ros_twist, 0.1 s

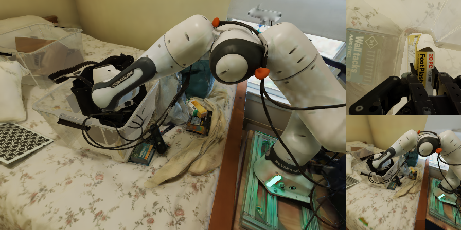R 658 150 61, -22 16 -96, 93 34 -16, 22. Camera 254 536 689, 28 -71 -65, -90 -43 8

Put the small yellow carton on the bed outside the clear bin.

twist: {linear: {x: 0.002, y: -0.003, z: 0.063}, angular: {x: 0.00, y: 0.00, z: 0.00}}
gripper: {position: 0.022}
